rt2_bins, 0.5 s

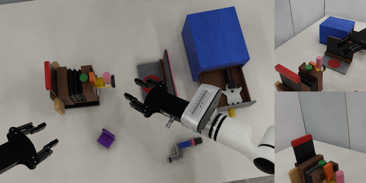R 374 -4 150, 58 74 -34, 75 -65 -13, 38. L 287 202 209, 41 -69 -60, -86 -50 -1, 38. Camera 168 24 921, 26 -4 -97, -14 -99 0

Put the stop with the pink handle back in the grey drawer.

0 133 134 122 129 107 137 89 125 130 128 126 126 128 91
